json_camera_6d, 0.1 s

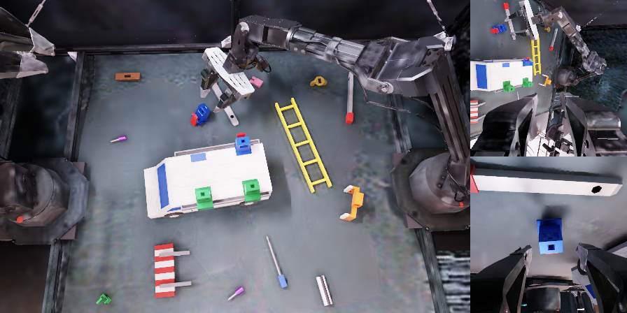R -61 -138 858, -38 58 72, 59 75 -30, 46. L -233 -119 409, 69 -5 72, 64 -42 -64, 27. Camera 822, 1 -34 -94
{"right": {"position": [-0.061, -0.138, 0.858], "rotation": [0.716, -0.311, 0.625, 0.588, 0.752, -0.299], "gripper": 0.046}, "left": {"position": [-0.233, -0.119, 0.409], "rotation": [-0.335, -0.905, 0.264, 0.640, -0.424, -0.641], "gripper": 0.027}}

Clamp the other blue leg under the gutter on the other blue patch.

{"right": {"position": [-0.069, -0.140, 0.853], "rotation": [0.699, -0.338, 0.631, 0.602, 0.754, -0.263], "gripper": 0.045}, "left": {"position": [-0.233, -0.119, 0.409], "rotation": [-0.335, -0.905, 0.263, 0.639, -0.424, -0.642], "gripper": 0.027}}
